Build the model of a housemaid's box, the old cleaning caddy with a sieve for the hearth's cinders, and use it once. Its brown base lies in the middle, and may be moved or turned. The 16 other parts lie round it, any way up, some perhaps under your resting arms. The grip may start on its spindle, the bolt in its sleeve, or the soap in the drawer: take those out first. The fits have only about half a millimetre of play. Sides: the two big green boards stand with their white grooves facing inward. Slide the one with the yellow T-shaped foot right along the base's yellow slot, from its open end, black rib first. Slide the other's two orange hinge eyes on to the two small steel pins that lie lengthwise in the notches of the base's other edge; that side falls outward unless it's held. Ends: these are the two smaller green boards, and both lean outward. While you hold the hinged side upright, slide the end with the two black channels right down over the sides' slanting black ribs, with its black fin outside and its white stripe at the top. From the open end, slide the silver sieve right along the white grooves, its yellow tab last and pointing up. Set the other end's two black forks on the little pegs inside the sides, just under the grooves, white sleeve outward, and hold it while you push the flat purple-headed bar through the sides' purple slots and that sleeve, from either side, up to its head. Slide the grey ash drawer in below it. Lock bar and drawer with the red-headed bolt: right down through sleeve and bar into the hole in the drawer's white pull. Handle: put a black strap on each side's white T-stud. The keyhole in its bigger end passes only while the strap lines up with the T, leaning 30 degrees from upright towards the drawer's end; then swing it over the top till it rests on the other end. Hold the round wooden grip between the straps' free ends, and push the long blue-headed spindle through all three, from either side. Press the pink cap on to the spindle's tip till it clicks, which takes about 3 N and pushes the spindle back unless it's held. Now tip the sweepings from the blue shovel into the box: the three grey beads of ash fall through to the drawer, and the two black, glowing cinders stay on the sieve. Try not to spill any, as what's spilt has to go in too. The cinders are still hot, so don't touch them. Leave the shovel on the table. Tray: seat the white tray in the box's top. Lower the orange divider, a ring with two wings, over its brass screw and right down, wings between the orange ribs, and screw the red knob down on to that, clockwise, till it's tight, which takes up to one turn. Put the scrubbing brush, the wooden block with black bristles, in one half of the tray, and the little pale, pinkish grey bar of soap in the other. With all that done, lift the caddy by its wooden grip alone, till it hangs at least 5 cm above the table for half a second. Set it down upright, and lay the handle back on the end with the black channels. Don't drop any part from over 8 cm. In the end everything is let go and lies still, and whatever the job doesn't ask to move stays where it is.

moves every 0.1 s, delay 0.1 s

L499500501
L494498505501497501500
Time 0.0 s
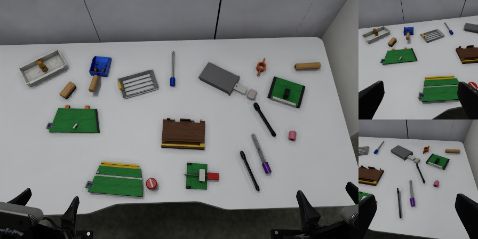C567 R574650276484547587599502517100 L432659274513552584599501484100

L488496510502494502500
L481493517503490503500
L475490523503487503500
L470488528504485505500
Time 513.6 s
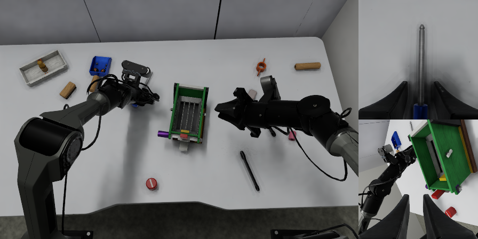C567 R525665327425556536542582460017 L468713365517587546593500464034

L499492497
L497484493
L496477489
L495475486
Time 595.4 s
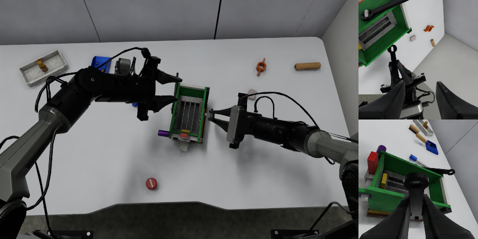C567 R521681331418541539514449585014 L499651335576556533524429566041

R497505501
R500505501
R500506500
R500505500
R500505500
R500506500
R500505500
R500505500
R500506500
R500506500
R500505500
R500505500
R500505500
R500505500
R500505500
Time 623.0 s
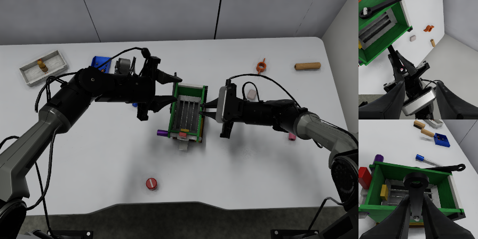C567 R515682336418550527515473595014 L499651335576556533524429566041

R500497499
R500497499
R500498499
R500498499
R500498499
R500498499
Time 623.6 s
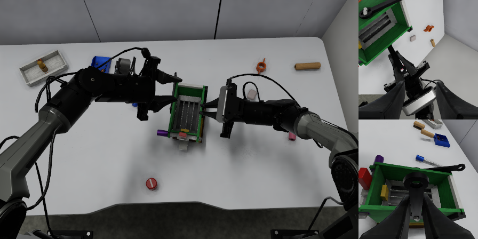C567 R515682336418550527516475595014 L499651335576556534524429566041

hold
R499498499501499500517
R499498499501499500517
R500499499501499500514
R502503500
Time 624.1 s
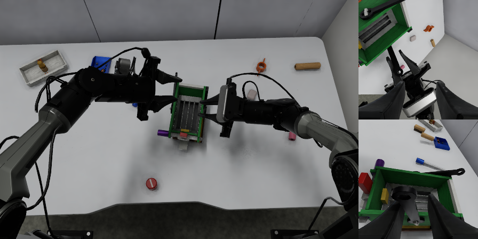C567 R514680335416548526515474595029 L499651335576556534524429566041

R503505500
R503505500
R504505501
R504502504494505501500
R505499506488508504500
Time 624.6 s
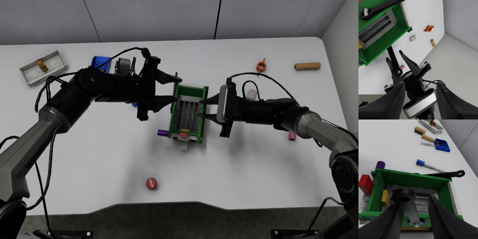C567 R514680335416547526515475596030 L499651335576556534524429566041

R505498509483511506500
R504498510481511507500
R503501511480511507500
R502504512480511507500
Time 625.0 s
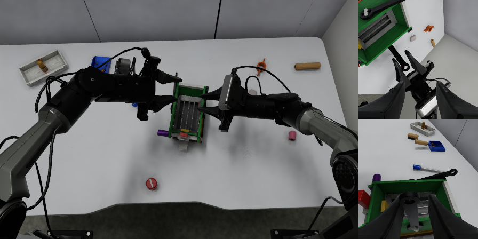C567 R514676339414544527527492596030 L499651335576556534524429566042

R502507513479511507500
R502507514479510507500
R504507515479510507500
R505508515479510507500
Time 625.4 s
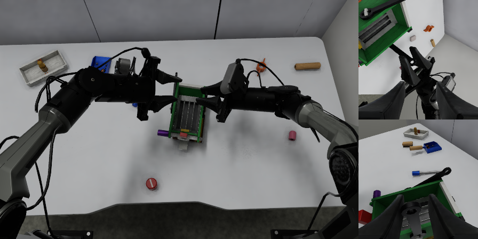C567 R514674343413540528536516592030 L499651335576556534524429566042

R506509516479510508500
R506510517480510508500
R507511519480509508500
R507511520479509508500
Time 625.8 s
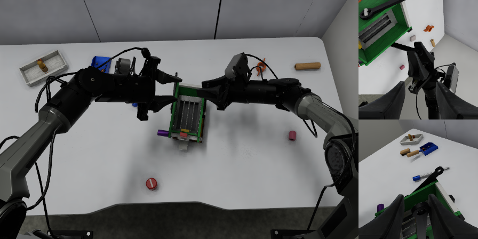C567 R514673348411536528542540582030 L499651335576556534524429566042

R506512521479509508500
R506514520479509508500
R506519519479509507500
R506522517478509507500
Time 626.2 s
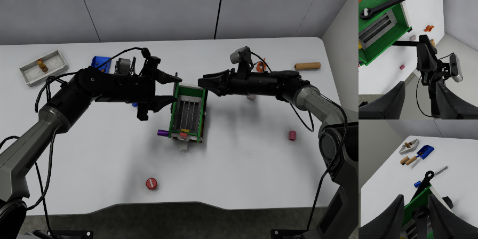C567 R515674355410532528543561567030 L499651335576556534524429566042

R506524516478509506500
R505525514478509506500
R505526513478509506500
R504528512477509505500
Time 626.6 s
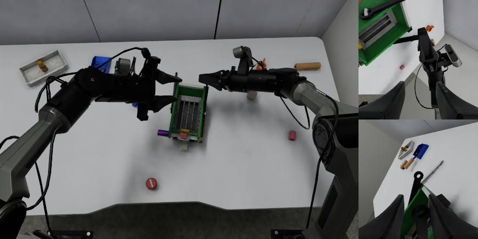C567 R516679360409531529541578547030 L499651335576556534524429566042

R507523508481507504500
R510519504486506502500
R513512500492504500500
R514509498496502499500
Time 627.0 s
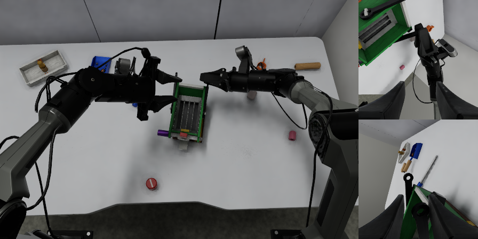C567 R518683362409530529538588529030 L499651335576556534524429566042

R513508496498501498500
R510508496499501497500
R509508495499501497500
R509506495499501497500
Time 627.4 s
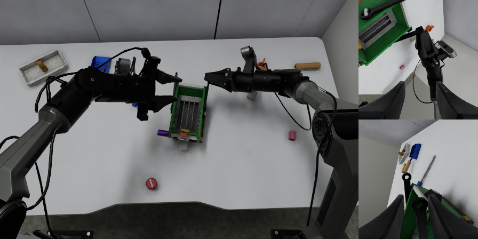C567 R521683362409530529538589526030 L499651335576556534524429566042

R511506495500501497500
R511505495500500497500
R508507496500500497500
R505508497500500497500
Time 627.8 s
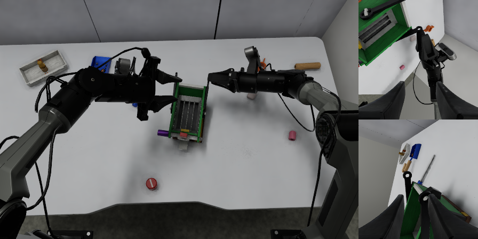C567 R523682361409530529537589526030 L499651335576556534524429566042

R504508498500501497500
R503508498500501497500
R504508498500501497500
R503508498500501497500
R503508498500501497500
R503508499500501497500
R503508499500501497500
R503508499500501497500
R503508499500501497500
R503508499500501497500
R503508499500501497500
R503506500500501497500
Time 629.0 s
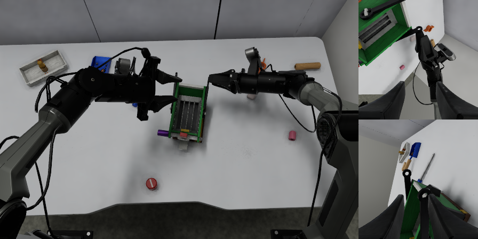C567 R523683360409530529538589526030 L499651335576556534524429566042

R503504501
R502502501
R502502501
R502502501
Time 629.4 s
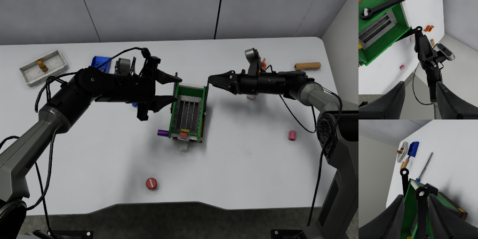C567 R524683360410531529539588526030 L499651335576556534524429566042

R502502501
R502502501
R501502501
R501502501
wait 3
R505496514506506499500
R509491528511511498500
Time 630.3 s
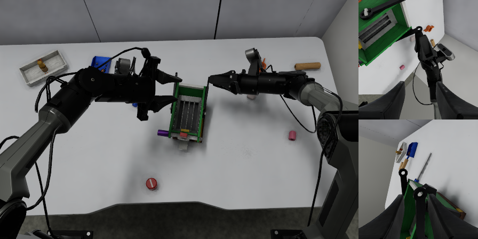C567 R524684360410532530540588526030 L499651335576556534524429566042

R508491527510511499500
R512487531511513499500
R515484536513515498500
R520482541515518496500
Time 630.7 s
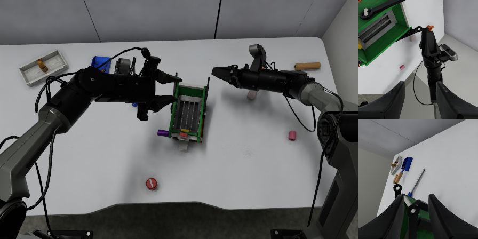C567 R527683368415531543546584530030 L499651335576556534524429566042

R524480543516520496500
R518485531511514497500
R520485529510515496500
R524485530510516495500
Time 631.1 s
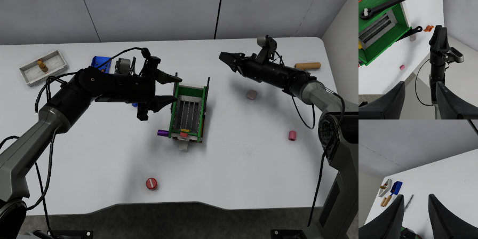C567 R534679379426528562556576532030 L499651335576556534524429566042

R519487524508513496500
R523487524507515496500
R528486526507517494500
R522488521506513496500
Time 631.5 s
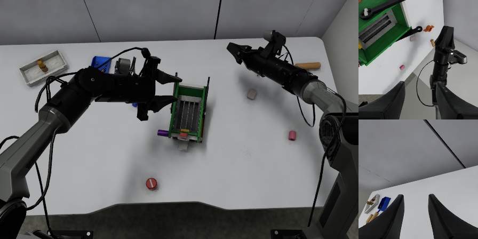C567 R541677386439528574566570528030 L499651335576556534524429566042

R526489520505515495500
R530490520504517493500
R539492520502520491500
R543494518500522490500
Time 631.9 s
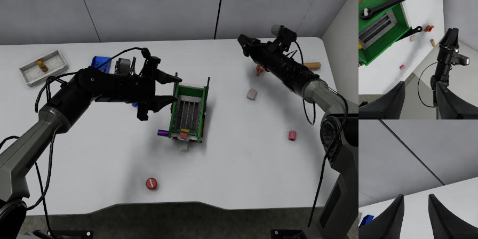C567 R550676392455529585575563518030 L499651335576556534524429566042

R543498512496521490500
R542502508494520490500
R538507501489518492500
R534511495487516493500
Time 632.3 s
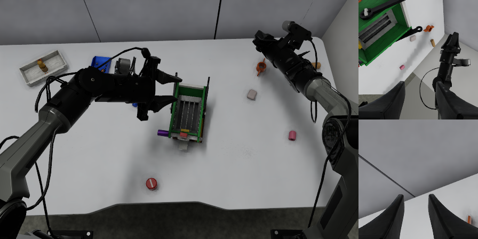C567 R565678395480539590585553496030 L499651335576556534524429566042

R525515487483513495500
R517517482480509497500
R506517478480505500500
R498510484486501502500
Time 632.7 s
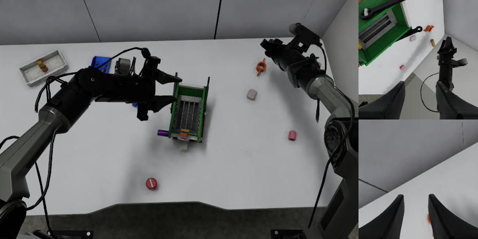C567 R574684390496557582586543474030 L499651335576556534524429566042

R489509482485498505500
R480506480485494507500
R473506475483491509500
R465501475485487512500
